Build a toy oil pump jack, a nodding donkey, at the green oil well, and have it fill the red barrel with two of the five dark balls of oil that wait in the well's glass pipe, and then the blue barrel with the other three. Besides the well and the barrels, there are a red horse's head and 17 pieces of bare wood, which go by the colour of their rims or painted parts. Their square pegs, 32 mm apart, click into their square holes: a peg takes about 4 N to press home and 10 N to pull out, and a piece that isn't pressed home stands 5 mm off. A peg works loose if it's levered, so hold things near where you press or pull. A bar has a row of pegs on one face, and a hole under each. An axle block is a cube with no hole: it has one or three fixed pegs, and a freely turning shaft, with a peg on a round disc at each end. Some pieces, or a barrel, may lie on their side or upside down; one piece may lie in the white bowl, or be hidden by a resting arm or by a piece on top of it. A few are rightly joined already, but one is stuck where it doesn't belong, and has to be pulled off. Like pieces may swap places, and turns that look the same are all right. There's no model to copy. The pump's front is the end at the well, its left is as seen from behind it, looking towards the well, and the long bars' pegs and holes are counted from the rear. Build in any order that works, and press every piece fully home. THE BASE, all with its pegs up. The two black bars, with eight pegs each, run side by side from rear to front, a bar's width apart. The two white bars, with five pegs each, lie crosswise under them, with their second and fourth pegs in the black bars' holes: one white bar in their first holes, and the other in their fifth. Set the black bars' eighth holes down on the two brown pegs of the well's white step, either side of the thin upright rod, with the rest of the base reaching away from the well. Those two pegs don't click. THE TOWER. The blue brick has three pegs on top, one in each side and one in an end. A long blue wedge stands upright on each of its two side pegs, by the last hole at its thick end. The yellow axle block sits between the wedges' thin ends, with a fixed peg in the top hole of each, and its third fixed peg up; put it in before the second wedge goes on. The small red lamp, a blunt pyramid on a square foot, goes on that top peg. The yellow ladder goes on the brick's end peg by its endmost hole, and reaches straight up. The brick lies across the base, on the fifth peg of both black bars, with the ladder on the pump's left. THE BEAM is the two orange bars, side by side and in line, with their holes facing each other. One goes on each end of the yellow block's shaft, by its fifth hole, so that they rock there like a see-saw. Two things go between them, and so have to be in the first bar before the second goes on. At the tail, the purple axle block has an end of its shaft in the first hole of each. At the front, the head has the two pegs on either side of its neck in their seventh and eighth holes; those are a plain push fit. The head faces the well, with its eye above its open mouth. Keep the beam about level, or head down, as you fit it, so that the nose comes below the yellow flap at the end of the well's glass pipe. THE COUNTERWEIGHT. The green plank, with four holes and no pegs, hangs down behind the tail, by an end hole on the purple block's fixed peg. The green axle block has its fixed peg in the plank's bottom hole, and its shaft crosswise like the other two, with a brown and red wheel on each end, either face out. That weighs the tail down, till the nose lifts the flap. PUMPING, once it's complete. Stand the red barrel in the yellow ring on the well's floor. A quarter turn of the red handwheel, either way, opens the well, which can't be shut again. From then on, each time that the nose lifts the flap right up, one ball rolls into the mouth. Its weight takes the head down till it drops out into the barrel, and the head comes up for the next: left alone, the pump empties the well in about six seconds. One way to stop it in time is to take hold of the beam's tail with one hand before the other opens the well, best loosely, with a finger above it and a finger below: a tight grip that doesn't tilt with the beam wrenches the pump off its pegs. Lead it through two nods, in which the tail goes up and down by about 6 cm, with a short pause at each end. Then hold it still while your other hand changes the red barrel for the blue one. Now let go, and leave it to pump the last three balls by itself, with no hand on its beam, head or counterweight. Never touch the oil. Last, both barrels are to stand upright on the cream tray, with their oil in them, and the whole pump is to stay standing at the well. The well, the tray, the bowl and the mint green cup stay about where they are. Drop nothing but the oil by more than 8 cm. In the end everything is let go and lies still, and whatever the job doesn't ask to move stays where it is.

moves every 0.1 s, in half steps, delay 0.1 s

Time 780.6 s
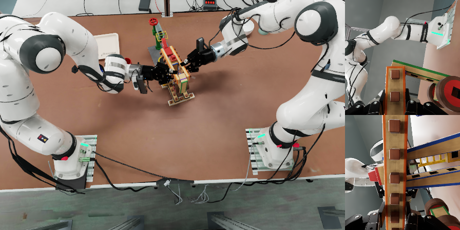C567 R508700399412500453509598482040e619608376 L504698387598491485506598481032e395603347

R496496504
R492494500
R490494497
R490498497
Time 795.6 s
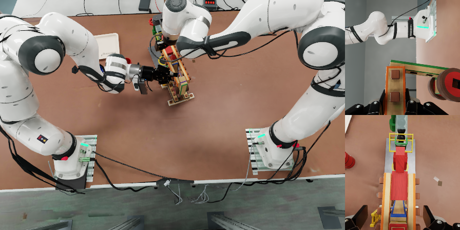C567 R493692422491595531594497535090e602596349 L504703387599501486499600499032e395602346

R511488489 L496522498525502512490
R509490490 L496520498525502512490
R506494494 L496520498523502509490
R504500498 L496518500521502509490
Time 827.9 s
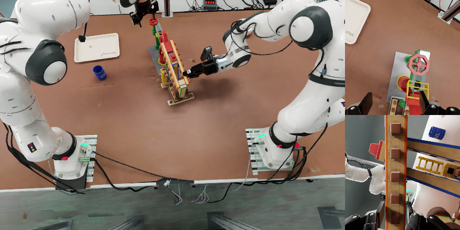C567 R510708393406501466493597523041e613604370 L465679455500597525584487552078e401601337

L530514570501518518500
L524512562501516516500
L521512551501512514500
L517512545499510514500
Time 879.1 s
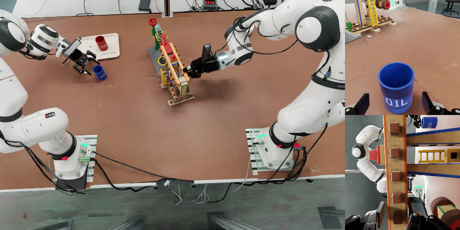C567 R510702392406501465502600497041e614601366 L382744425576550459453500412086e342624368

L515508485
L513504489
L513502491e486498493
L514502493e484498491
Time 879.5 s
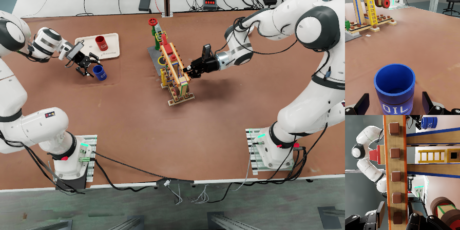C567 R510702392406501465502600497041e614601366 L385746423576550459453500412086e341623368

L513502491
L508502492
L506502492
L504502496
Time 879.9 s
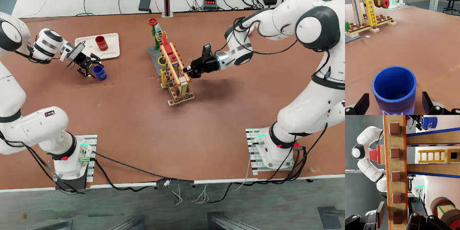C567 R510702392406501465502600497041e614601366 L387747422577550460453502412086e339623367

Le492502498
Le492502498
hold
L498500498494496502460
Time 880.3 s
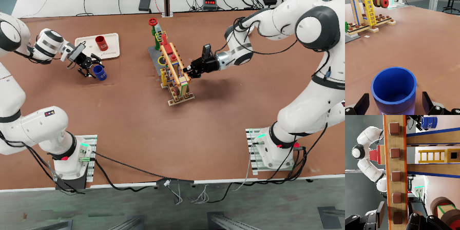C567 R510702392406501465502600497041e614601366 L387747422577550460452502412086e339623367

L500500498494498502460
L500500500496498500460
L502500500498500500460
L502500500498500500460
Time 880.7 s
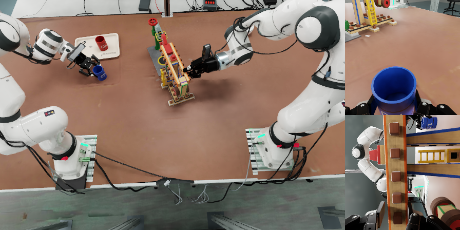C567 R510702392406501465502600497041e614601366 L387747422577550460454500411060e339623367

L502500500500500500460
L502500500500500500460
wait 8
L500492502
L500484500
L500466500
L500446500
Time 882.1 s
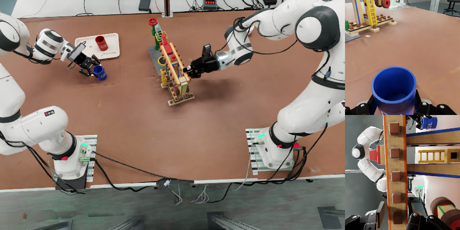C567 R510702392406501465502600497041e614601366 L387746422577550460454500411060e338623366

L516434505500496500490
L532424508500494502490e512452467
L559434511500490502490e518454471
L579450515500486502490
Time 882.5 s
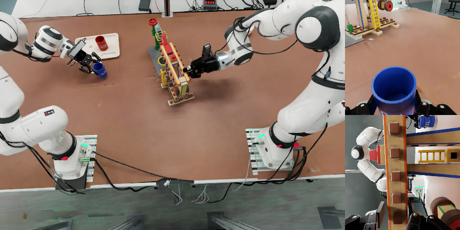C567 R510702392406501465502600497041e614601366 L390741424577550461455500411060e339621365

L579468515500484502490
L587480519500482500490
L589484521500480500490
L593486525502480500490
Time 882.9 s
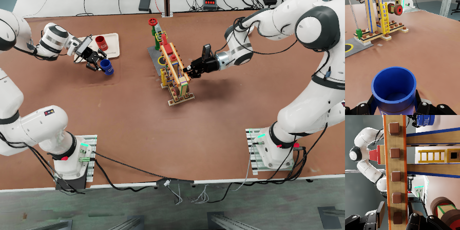C567 R510702392406501465502600497041e614601366 L402738427579551465460500409060e341619364

L595486528502480502490
L596486530500480502490
L594488530500480502490
L594488530500478500490
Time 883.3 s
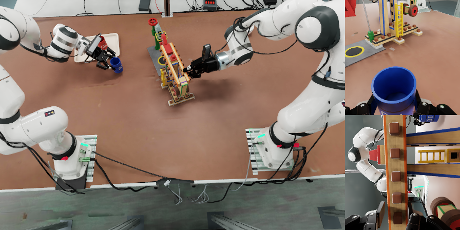C567 R510702392406501465502600497041e614601366 L416739432581551472467500406060e345618366

L594490532500478500490
L592492531500478500490
L592494531500480500490
L594496534500480498490
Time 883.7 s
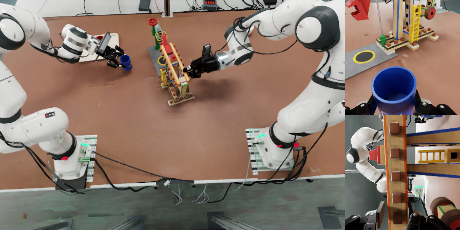C567 R510702392406501465502600497041e614601366 L430738436583552479476501403060e350618367

L596498536500480498490
L598502536498478496490
L598504540498478496490
L598504542498478496490
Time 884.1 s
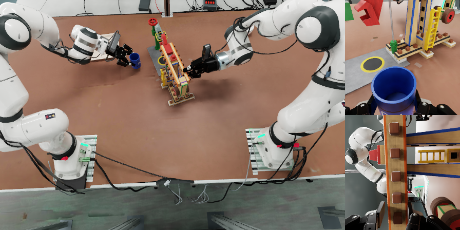C567 R510702392406501465502600497041e614601366 L444738439584553487483501401060e355619369

L597504548498478494490
L599502550498478494490
L601504552498478494490
L601504552498478494490
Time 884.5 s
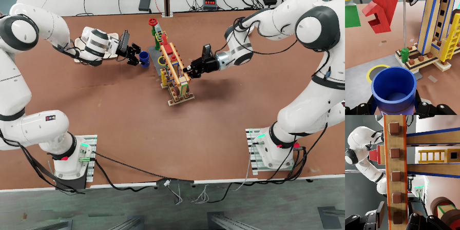C567 R510702392406501465502600497041e614601366 L457739443585553494492501400060e360622372

L603506552498478494490
L597506550498480494490
L574504540498484494490
L564508538500484494490
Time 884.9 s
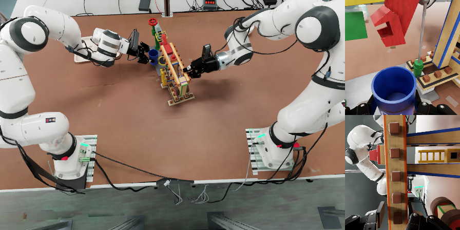C567 R510702392406501465502600497041e614601366 L471740448586552500500501400060e366626375

L554508537500486494490
L550510535500486496490
L548508531500488496490
L541508526500488496490
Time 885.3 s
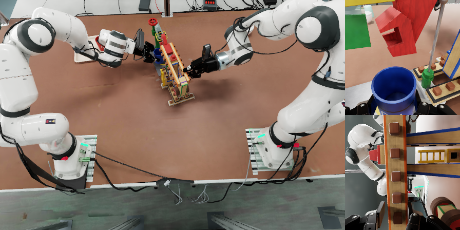C567 R510702392406501465502600497041e614601366 L478741451586551504504501400060e369630377

L535510524500490496490
L529512522500492496490
L525514519500492496490
L523516519500492496490
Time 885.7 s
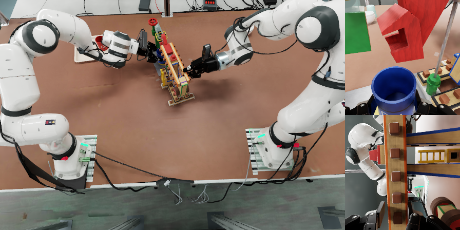C567 R510702392406501465502600497041e614601366 L482742452586551506507501400060e371633378

L519518517500494496490
L517518515502494496490
L515514515
L513508515
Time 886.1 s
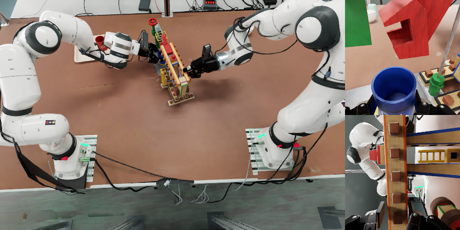C567 R510702392406501465502600497041e614601366 L483744453586550507508500400060e372635379

L513504513
L513500513
L511500511
L511502511
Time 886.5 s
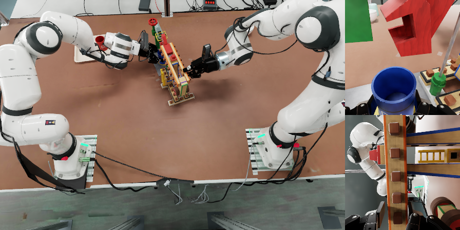C567 R510702392406501465502600497041e614601366 L483745453586550508509499400060e372636380

L510502509
L508504506
L504504504
L498504504
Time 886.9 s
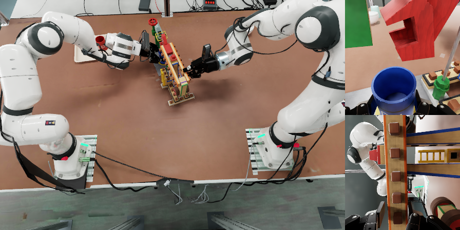C567 R510702392406501465502600497041e614601366 L485745454587549509510501401060e373636380

L496502502
L496500500
hold
hold
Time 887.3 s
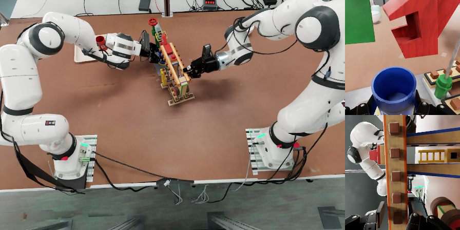C567 R510702392406501465502600497041e614601366 L485745455587549510511501401060e373637380

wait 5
L498498498498502500514
L498498498498502500513
L498498498498502500513
L498498500500500502507
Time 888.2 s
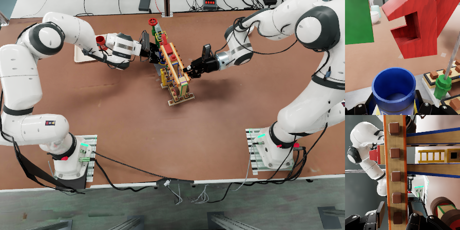C567 R510702392406501465502600497041e614601366 L485745455587549509510501401069e373637380

hold
hold
hold
hold
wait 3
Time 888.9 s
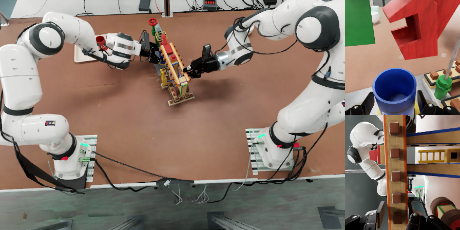C567 R510702392406501465502600497041e614601366 L485745455587549509510502401072e373637380

L488496495
L478492495
L458482492
L445474487
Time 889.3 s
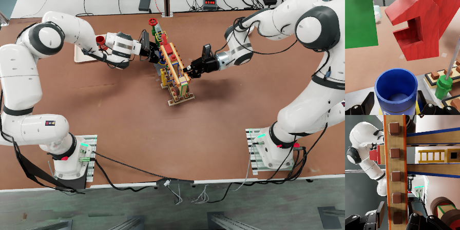C567 R510702392406501465502600497041e614601366 L484744456586549510510502401072e373636379

L447472485
L449470481
L457472477
L465474478498502496500
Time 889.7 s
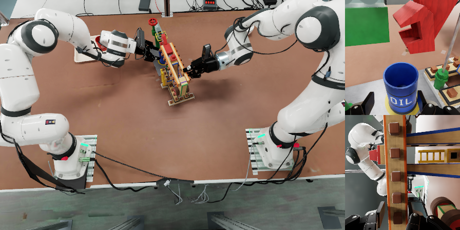C567 R510702392406501465502600497041e614601366 L477741456585551511511503401072e370631378

L471478478498502494500
L477478481498502494500
L487482481498502494500
L489480483498502494500
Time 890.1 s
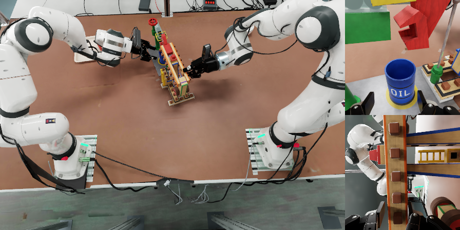C567 R510702392406501465502600497041e614601366 L472740455585551511511502401072e367628376

L489480483498502494500
L487478485498502494500
L487478485498502494500
L491480485498502494500
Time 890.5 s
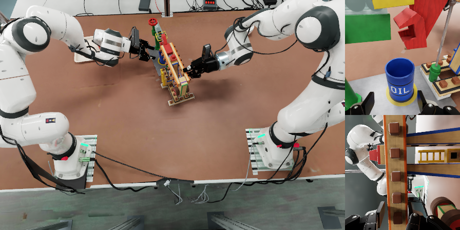C567 R510702392406501465502600497041e614601366 L470739455585551511511502401072e366627375

L495484486498502494500
L499486486
L503488486
L503488488
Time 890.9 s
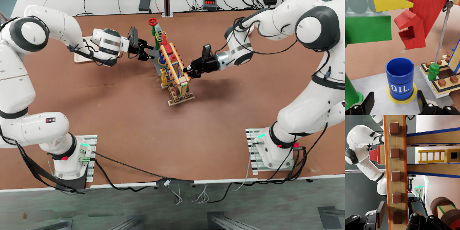C567 R510702392406501465502600497041e614601366 L469738455585551511511502401072e365626375

L503488488
L501488490
L498492494
L498496496
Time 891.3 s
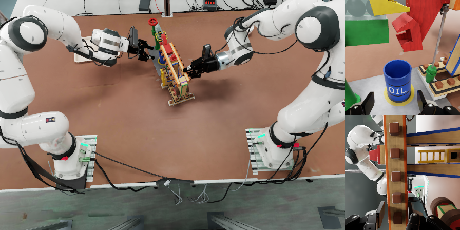C567 R510702392406501465502600497041e614601366 L469737453586550510511501401072e364626375

L500498500
hold
hold
hold
hold
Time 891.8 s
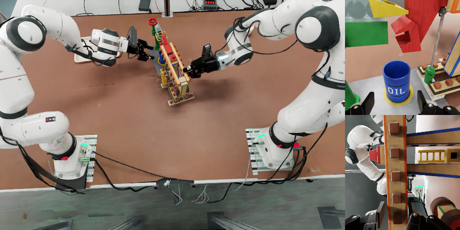C567 R510702392406501465502600497041e614601366 L469736453587549509511500401072e364625374

hold
R512500505
R525500510
R553500519
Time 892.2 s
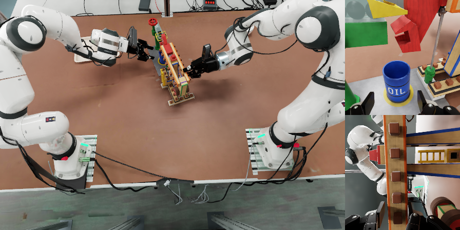C567 R511702393406501466502600497041e614601366 L469736453587549509510501401072e364625374

R573498524
R571496518
R569494514
R560494505
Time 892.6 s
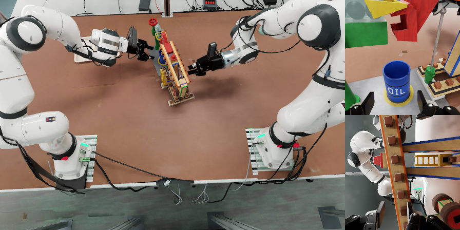C567 R518703398405500468502600496041e617601367 L469736453587549509510501401072e364625374

R552494499502494500500
R544494497502494498500
R540494494502492498500
R533494492500492498500
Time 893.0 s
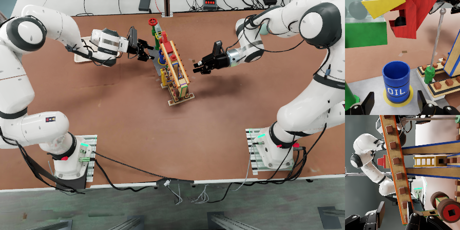C567 R525703400405500468501600496041e619601368 L469736453587549509510501401072e364625374

R529492492500492498500
R527492492500494498500
R529492492500494498500
R530492494500494498500
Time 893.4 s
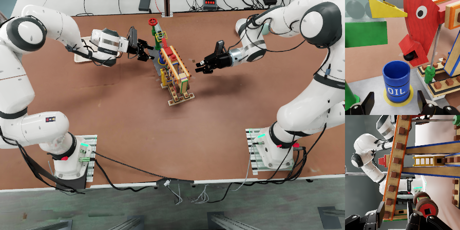C567 R528703401405500468501600496041e620601368 L469736453587549509510501401072e364625374

R531492492500492498500
R525492491500492498500
R519492489500494498500
R513492489500494498500
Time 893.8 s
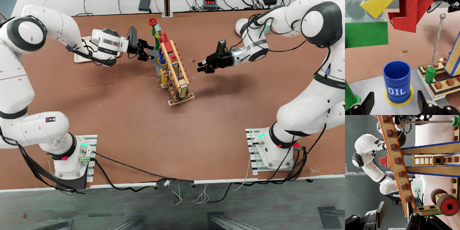C567 R530703402405500468501600496041e621601368 L469736453587549510510501401072e364625374

R513492487500492498500
R511492487500492498500
R511492487500492498500
R510492493
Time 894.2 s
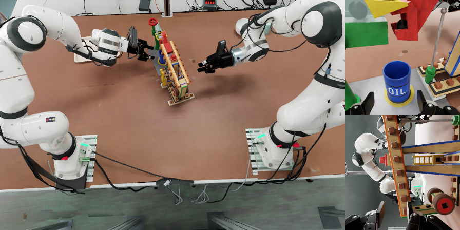C567 R530703401406500467501600496041e621601368 L469736453587549510510501401072e364625374

R508492496
R504494500
R502496500
hold
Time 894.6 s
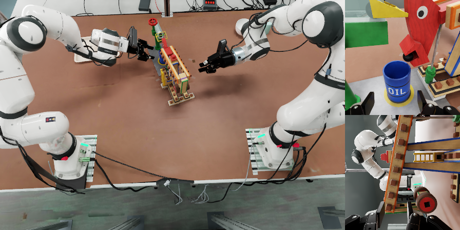C567 R532702400406500465502600497041e622601367 L469736453587549510510501401072e364625374

hold
hold
hold
hold
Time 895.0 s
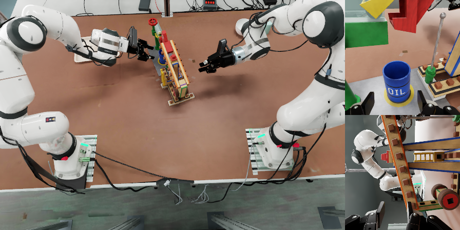C567 R532702400406501465502600496041e622600367 L469736453587549510510501401072e364625374

hold
hold
hold
hold
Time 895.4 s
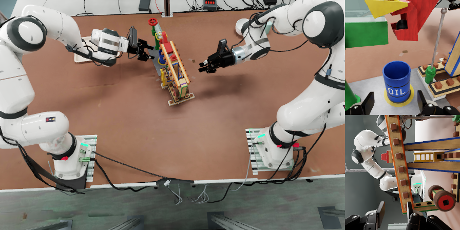C567 R532702400406501465502600496041e622600367 L469736453587549510510501401072e364625374

hold
hold
hold
hold
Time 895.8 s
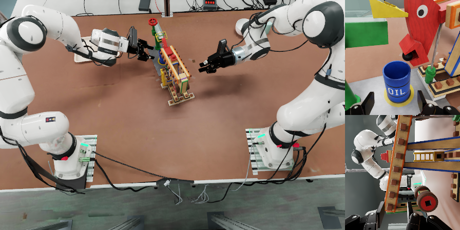C567 R532702400406501465502600496041e622600367 L469736453587549510510501401072e364625374

hold
hold
hold
hold
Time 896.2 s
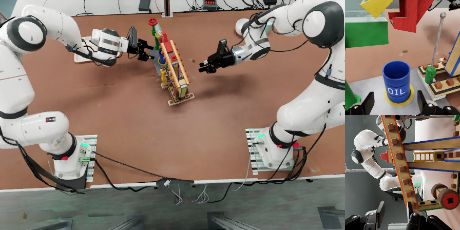C567 R532702400406501465502600496041e622600367 L469736453587549510510501401072e364625374

hold
hold
hold
hold
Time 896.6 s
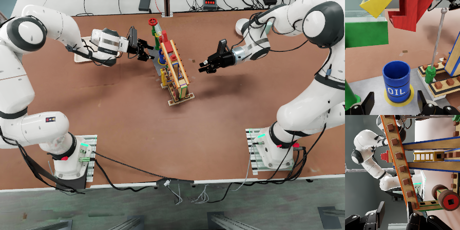C567 R532702400406501465502600496041e622600367 L469736453587549510510501401072e364625374

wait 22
L504502498
L508504500
L512508501500500502513
L516510501498498502513
L518512503498498500512
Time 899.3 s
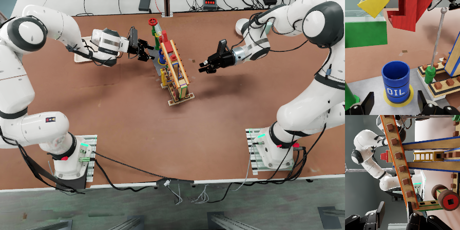C567 R532702400406501465502600496041e622600367 L470737453586550510510501401079e365625374

L518512505
L518512509
L513512511
L509510513
